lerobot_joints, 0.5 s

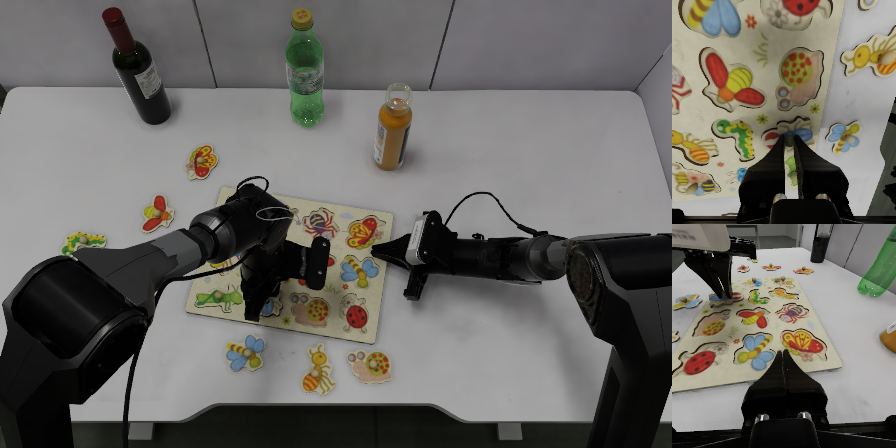R joints 8 130 -53 -78 -54 20, 361 -77 17, 23 85 -46, 96 -27 0, 0. L joints -38 117 -74 1 57 61, 287 103 27, -10 8 -99, -99 12 11, 11. Camera 9 -3 847, 44 0 -90, 1 -100 1
{"right_j1.pos": 7.7, "right_j2.pos": 129.6, "right_j3.pos": -52.7, "right_j4.pos": -77.8, "right_j5.pos": -54.4, "right_j6.pos": 20.1, "right_grip.pos": 0, "left_j1.pos": -37.5, "left_j2.pos": 117.4, "left_j3.pos": -74.1, "left_j4.pos": 1.2, "left_j5.pos": 57.2, "left_j6.pos": 61.5, "left_grip.pos": 11}

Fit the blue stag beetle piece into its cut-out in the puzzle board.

{"right_j1.pos": 7.5, "right_j2.pos": 129.8, "right_j3.pos": -52.4, "right_j4.pos": -78.0, "right_j5.pos": -53.0, "right_j6.pos": 20.1, "right_grip.pos": 0, "left_j1.pos": -37.7, "left_j2.pos": 114.2, "left_j3.pos": -66.2, "left_j4.pos": 1.9, "left_j5.pos": 45.9, "left_j6.pos": 61.4, "left_grip.pos": 0}
